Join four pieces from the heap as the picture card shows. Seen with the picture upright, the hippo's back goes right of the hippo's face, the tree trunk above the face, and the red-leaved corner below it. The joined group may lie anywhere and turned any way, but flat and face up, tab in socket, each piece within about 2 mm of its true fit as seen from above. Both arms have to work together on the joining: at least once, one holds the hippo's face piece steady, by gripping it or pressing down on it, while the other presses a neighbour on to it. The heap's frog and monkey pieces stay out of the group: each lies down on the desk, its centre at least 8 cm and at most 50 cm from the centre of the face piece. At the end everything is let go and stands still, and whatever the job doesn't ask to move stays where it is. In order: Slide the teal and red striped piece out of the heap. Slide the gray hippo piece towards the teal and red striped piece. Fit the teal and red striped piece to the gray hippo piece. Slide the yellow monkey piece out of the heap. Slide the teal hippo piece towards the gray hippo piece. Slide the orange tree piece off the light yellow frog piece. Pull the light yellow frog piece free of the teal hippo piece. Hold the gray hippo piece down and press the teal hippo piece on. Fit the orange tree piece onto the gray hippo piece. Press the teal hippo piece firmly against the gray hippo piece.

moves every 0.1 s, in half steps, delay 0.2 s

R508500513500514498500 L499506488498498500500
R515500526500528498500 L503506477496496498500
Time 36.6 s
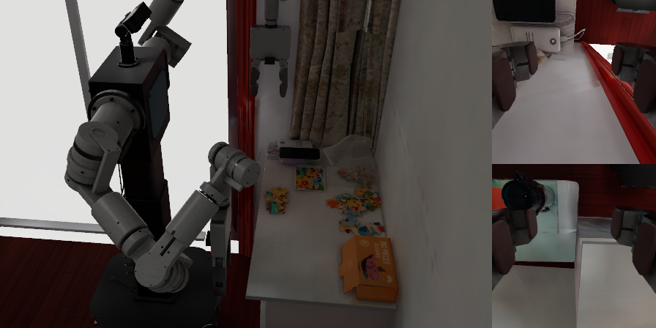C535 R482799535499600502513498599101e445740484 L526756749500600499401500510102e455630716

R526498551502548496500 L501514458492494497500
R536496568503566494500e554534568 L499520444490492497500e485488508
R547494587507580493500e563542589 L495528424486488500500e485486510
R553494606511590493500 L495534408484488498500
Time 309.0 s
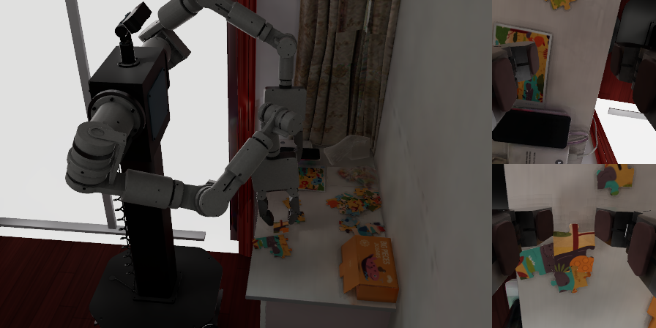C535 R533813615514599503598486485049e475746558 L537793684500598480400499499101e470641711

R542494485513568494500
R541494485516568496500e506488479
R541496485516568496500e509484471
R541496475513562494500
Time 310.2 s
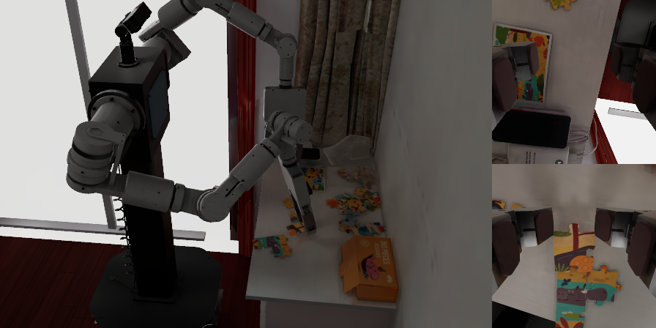C535 R554811606527596504519499402049e477744550 L537793684500598480400499499101e470641711

R496516498e500498484
R496512498e502494482
R499508492
R500506498
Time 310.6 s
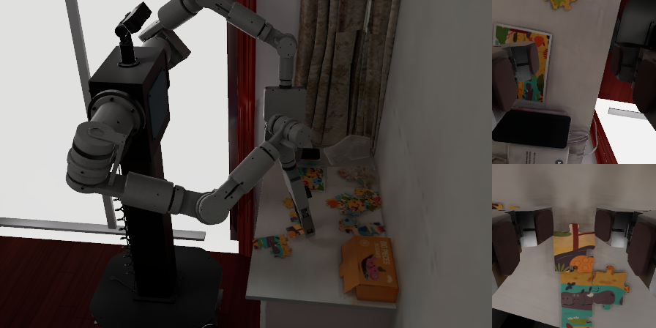C535 R554814606527596504515500401049e476745549 L537793684500598480400499499101e470641711

R498506500
R498504500
hold
hold
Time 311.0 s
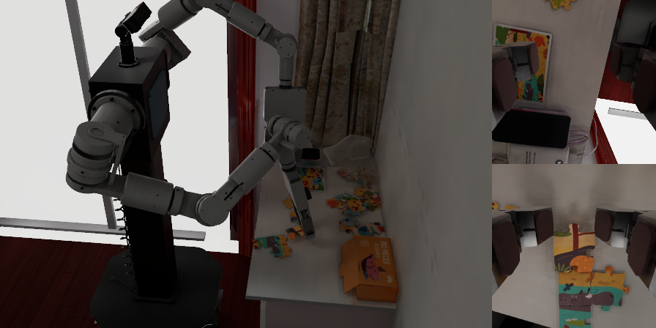C535 R554815605527596504515500401049e476745548 L537793684500598480400499499101e470641711

hold
R498506498
R495514495
R495514495
R498510496
R498506498
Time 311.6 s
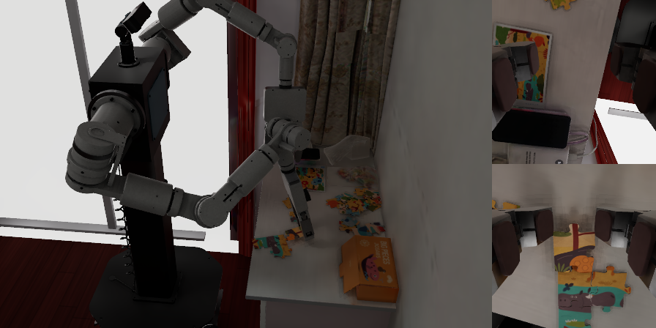C535 R553817605527596504515500401049e475746547 L537793684500598480400499499101e470641711

R498506498
R498504498
hold
hold
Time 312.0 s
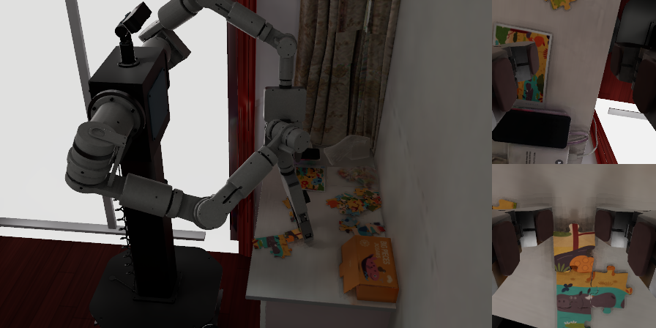C535 R552818605527596504515500401049e475747547 L537793684500598480400499499101e470641711

hold
R500502500
R500506498
R500506498500498500500
R500506500
R500506500
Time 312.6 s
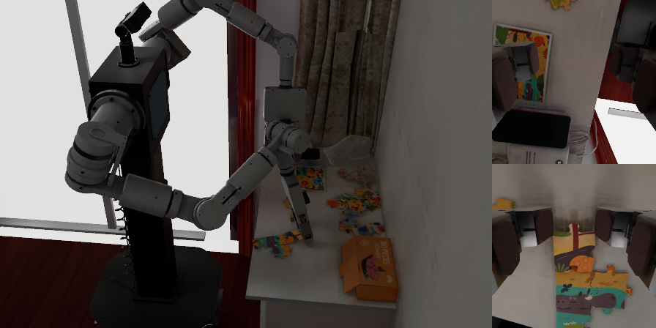C535 R552819604527596504515500401049e474748546 L537793684500598480400499499101e470641711

R498506500
hold
hold
hold
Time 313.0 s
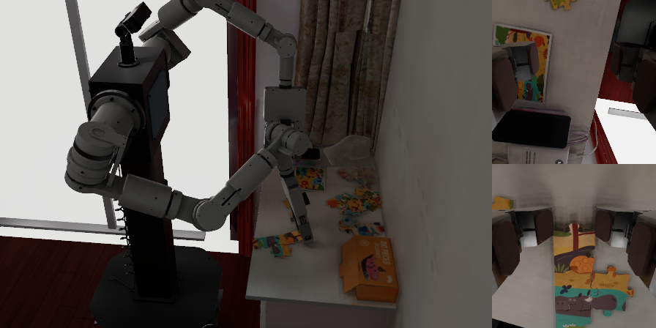C535 R552820604527596504516500401049e474749546 L537793684500598480400499499101e470641711

hold
R500500500500500500510
R500500500500500500510
R500500500500500500513
R500498500500500500510
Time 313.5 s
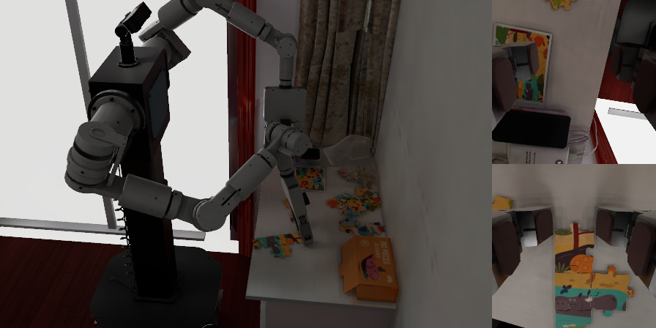C535 R552820605527596504516500401055e474749546 L537793684500598480400499499101e470641711

R500498500500500500518
R500498500500500500515
R500494500500500500524
R500492500500500500520
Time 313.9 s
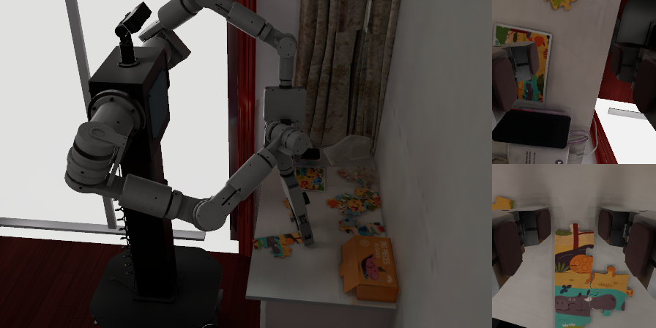C535 R552819605527596504516500401069e474748546 L537793684500598480400499499101e470641711

R500488500500500500517
R500484500500500500508
R500480500
R500480502
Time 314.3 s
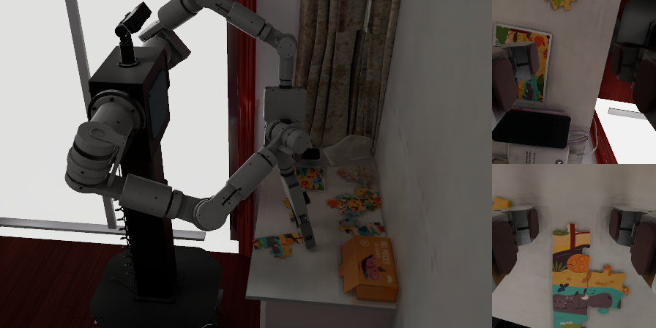C535 R553818603527596504516499401100e475748546 L537793684500598480400499499101e470641711

R502488502
R502496500
hold
hold
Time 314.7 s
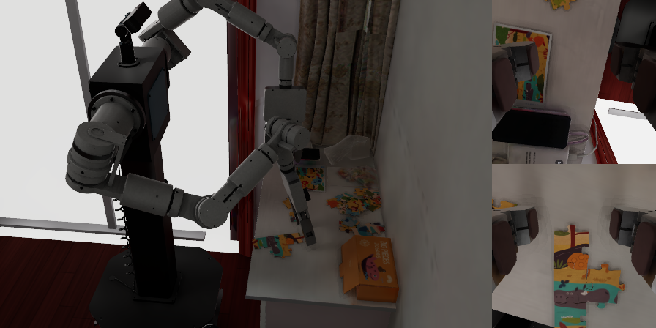C535 R553815604527596504516499401101e476746546 L537793684500598480400499499101e470641711

R494500497500500502496
R487500492501500506500
R478502485499500508493
R471502479497500510494
R462502472498500514490
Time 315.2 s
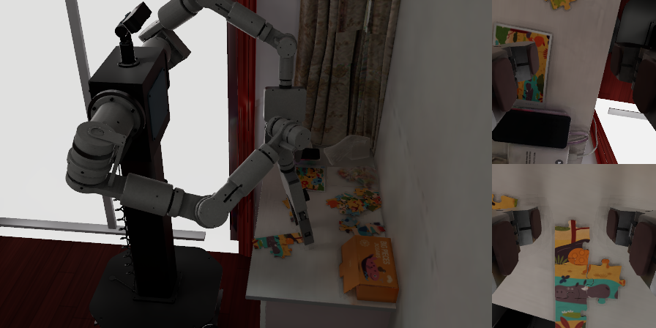C535 R550815603524597504516500401088e476745546 L537793684500598480400499499101e470641711

R458502467498500516484
R455502463498500516486
R453502463496500519485
R460502469496500517488e500500504
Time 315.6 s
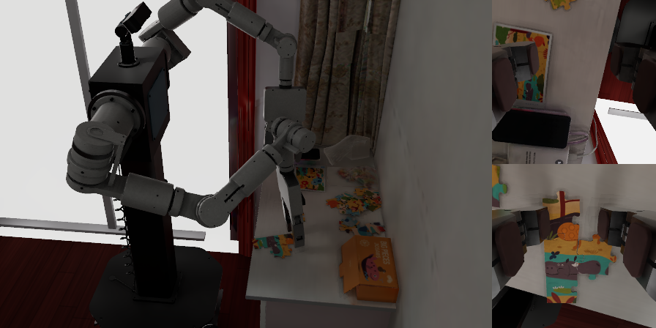C535 R542815597514599502516500401065e477744545 L537793684500598480400499499101e470641711

R467500476497500512491e499504506
R472502485501502510506
R478504485499502508492
R487508490498500504494
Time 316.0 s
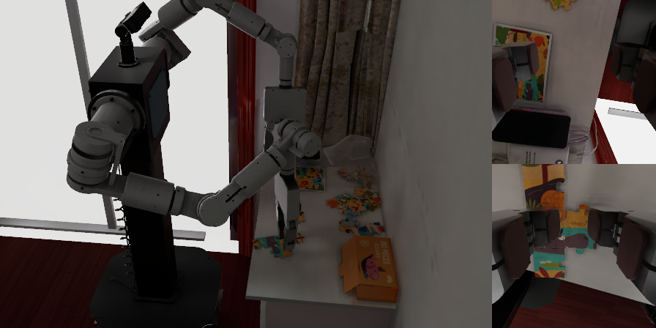C535 R534816591503600500516500401039e477743544 L537793684500598480400499499101e470641711

R493512495500500502490
R494514497500500500495
R496512498
R496512498500500500506
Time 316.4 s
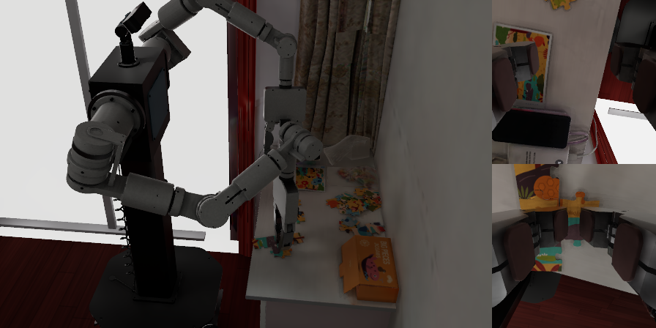C535 R531817589500600500516500401023e476744544 L537793684500598480400499499101e470641711

R498512498
R498508498
R498506500
R498506500
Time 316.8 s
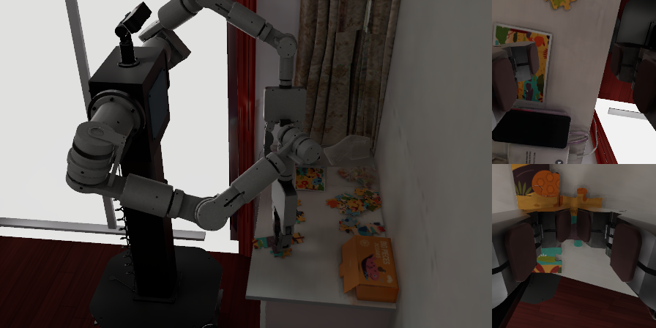C535 R530820589500600500516500401023e475746543 L537793684500598480400499499101e470641711

R498506498
R498506500
R500504500
R500502502
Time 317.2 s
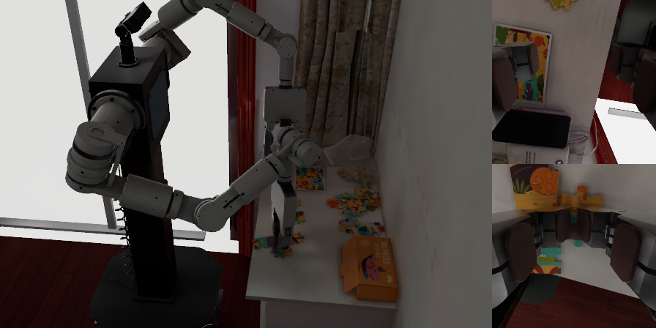C535 R530821589500600500516500401023e475747543 L537793684500598480400499499101e470641711

R498502504
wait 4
R500496500
R500492500
R502490498500500500514
R502488496500500500515
R501486492500500500524
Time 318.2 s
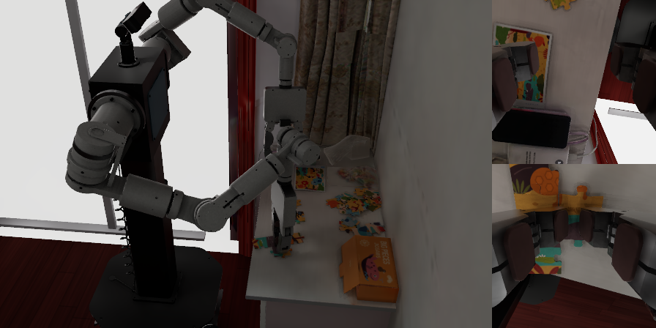C535 R530821589500600500516500401031e475747543 L537793684500598480400499499101e470641711

R503484488500500500521
R503488488500500500520
R503490490500500500512
R503492490500500500519
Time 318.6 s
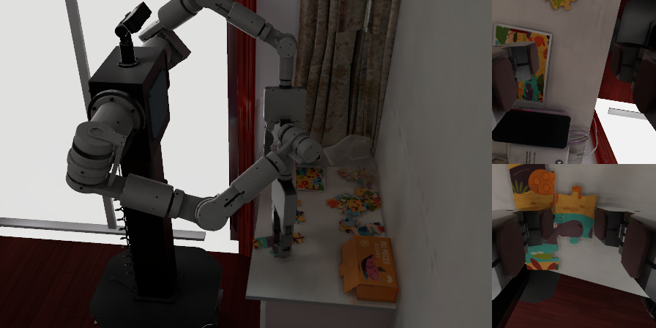C535 R530818587500600500516500401066e476745542 L537793684500598480400499499101e470641711

R503492488500500500515e500502502
R503492490500500500515e498504502
R501492494500500500509
R502496496500500500507
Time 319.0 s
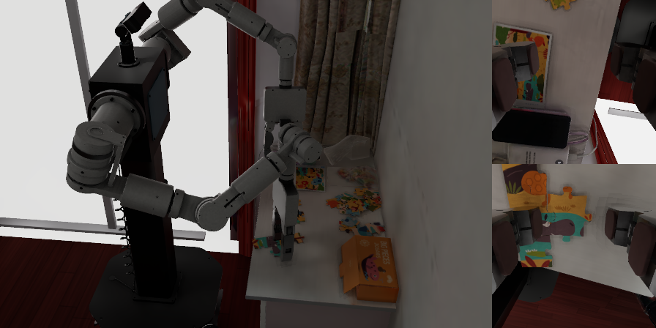C535 R531816585500600499516500401089e476745541 L537793684500598480400499499101e470641711

R502498496500500500505
hold
hold
hold
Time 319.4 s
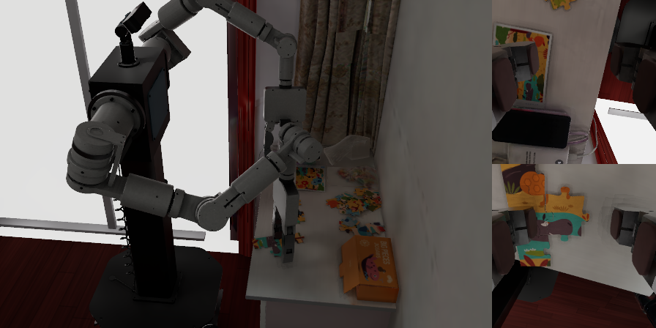C535 R531815584500600499516499401101e476744542 L537793684500598480400499499101e470641711

hold
R498498504500488500500
R499498510500476500500
R502496518500458500500
R503496524500444500500
R502494530500428500500
R500492536500414500500
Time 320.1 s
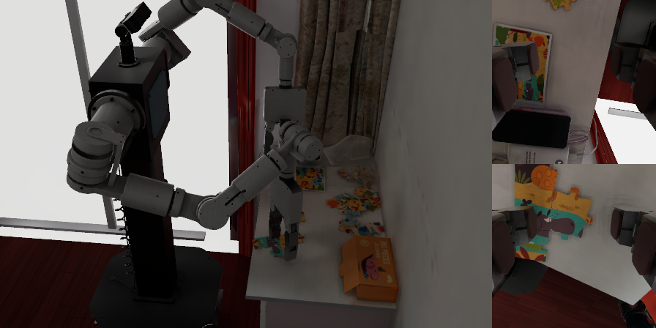C535 R531815586500600500539500408101e477743542 L537793684500598480400499499101e470641711

R503492538500408500500e509486525
R503492540500406500500e508486529
R501494538500418500500
R502494530500432500500
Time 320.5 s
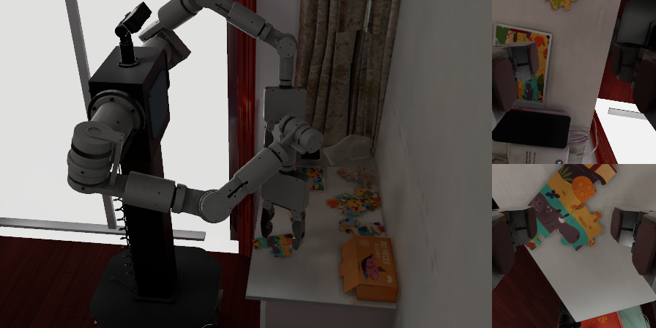C535 R531813594500600500588500452101e479739545 L537793684500598480400499499101e470641711

R501496522500448500500
R502496518500460500500
R499504512500468500500
R495512511500472500500
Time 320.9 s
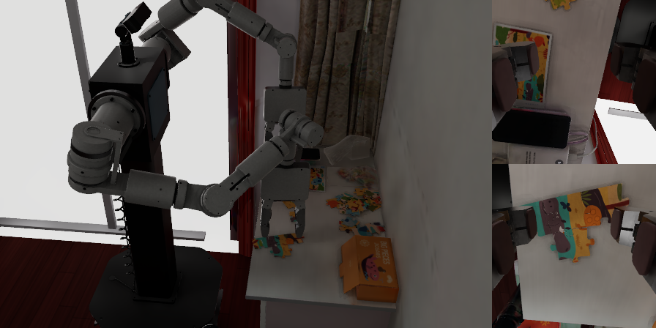C535 R532812600500600500600500498101e480737549 L537793684500598480400499499101e470641711

R495516505500484500500
R496516500
R496512498e493518509
R498508498e493518509
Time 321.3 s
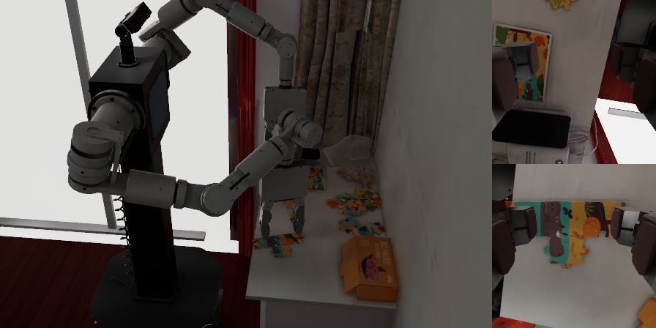C535 R531814602500600501599500515101e480738550 L537793684500598480400499499101e470641711

R496508502
R498506500
hold
hold
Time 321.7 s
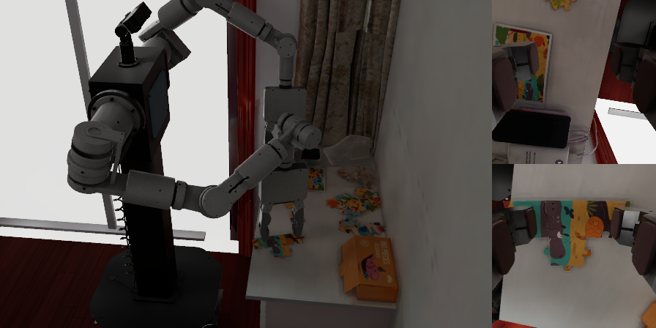C535 R531816601500600501599500514101e479740551 L537793684500598480400499499101e470641711

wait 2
R498502500500500500478
R498504502500500498478
R500506502500500498483
R500506500500500500477
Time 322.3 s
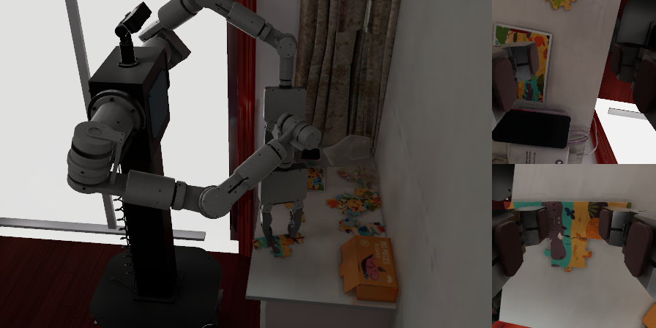C535 R530816602500600501599500514077e478741551 L537793684500598480400499499101e470641711

R500506500500500500479
R498506500500500500479
R498508498500500500489
R498510498
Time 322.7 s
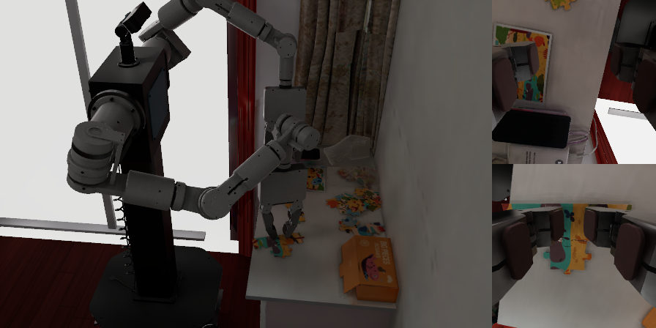C535 R530817602500600501599499515036e478741551 L537793684500598480400499499101e470641711

R498510498500500500512e495514509
R498512498e493514509
R496510500
R496508498
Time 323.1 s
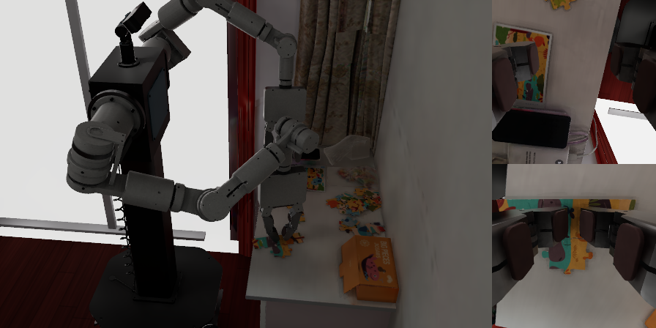C535 R530820601501600500599499514022e477744551 L537793684500598480400499499101e470641711

R498506498
R498506498
R500504496
R500502496
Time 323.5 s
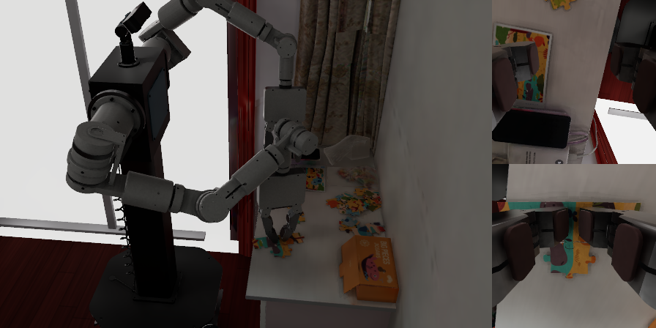C535 R530821601501600501599499514024e476745551 L537793684500598480400499499101e470641711

hold
R500502498
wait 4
R500496498
R500492498
R500490500500500500508
R500490500500500500508
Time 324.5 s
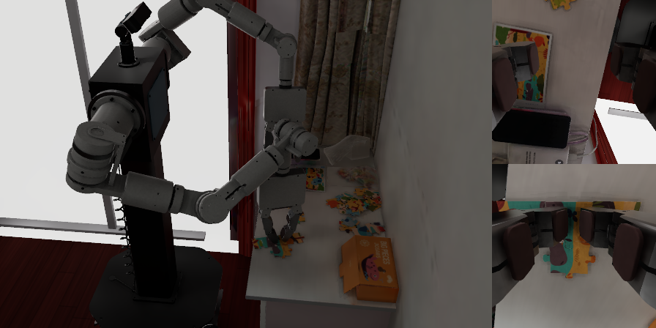C535 R530821601501600501599499514025e476745550 L537793684500598480400499499101e470641711

R500482500500500500518
R500476498502500500524
R499472494508500501516
R499468492510500503509
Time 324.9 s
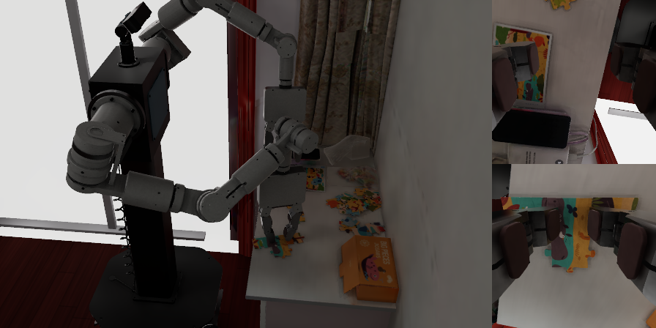C535 R530819600501600500599499514045e477744550 L537793684500598480400499499101e470641711

R501460488514502502518
R498454486516502502518
R498454484517500504519
R500454486517500504514
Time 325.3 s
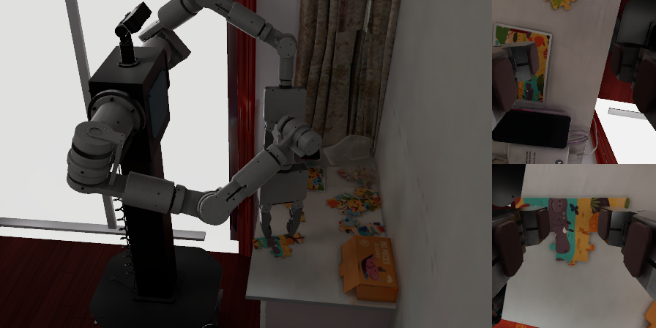C535 R529811599499600510599500514074e477742545 L537793684500598480400499499101e470641711

R501462488514502502514e498502484
R499470490512500501508e497506490
R500480496508500501506
R500486496506500501505
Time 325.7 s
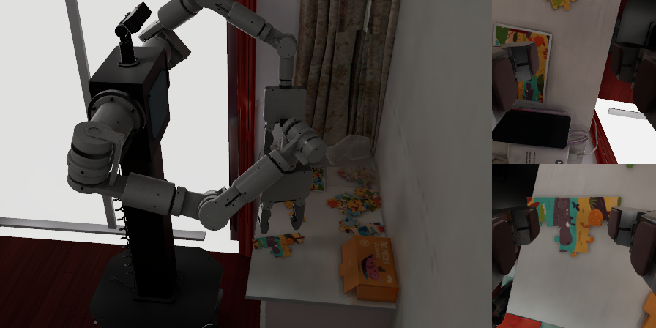C535 R529802596497598521599500514098e477741539 L537793684500598480400499499101e470641711

R500494498
hold
hold
hold
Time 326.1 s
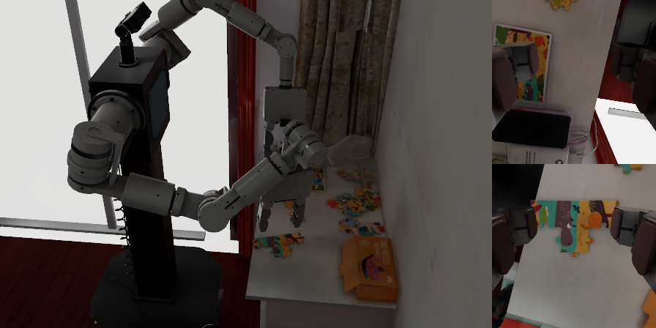C535 R529800595496597524599500514101e477742538 L537793684500598480400499499101e470641711

hold
hold
hold
hold
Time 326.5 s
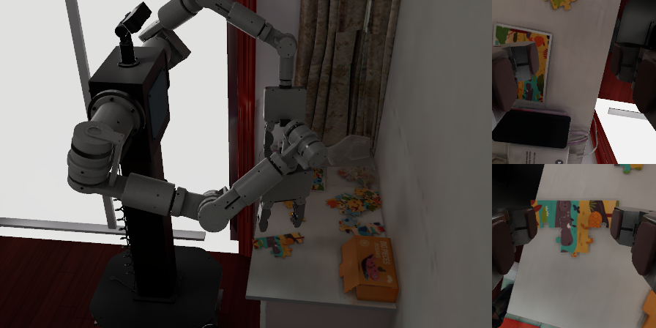C535 R529800595496597524599500514101e477742538 L537793684500598480400499499101e470641711

hold
hold
hold
hold
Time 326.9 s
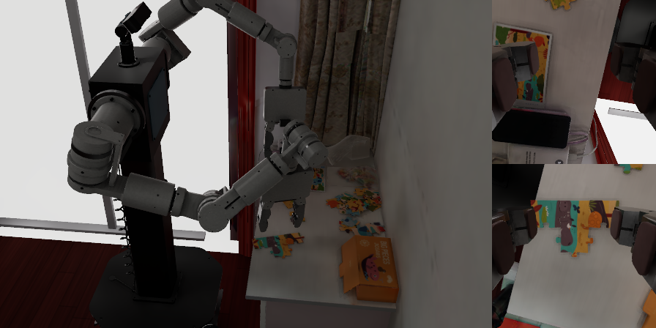C535 R529800595496597524599500514101e477742538 L537793684500598480400499499101e470641711

hold
hold
hold
hold
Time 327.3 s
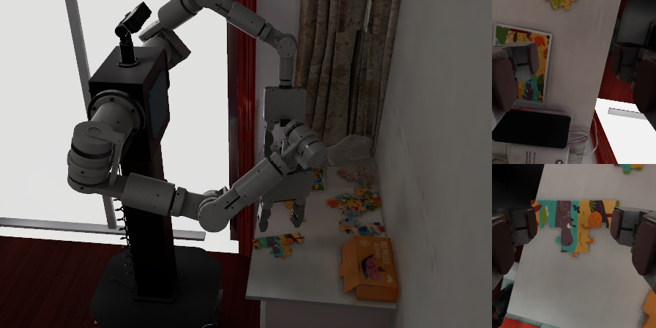C535 R529800595496597524599500514101e477742538 L537793684500598480400499499101e470641711

done
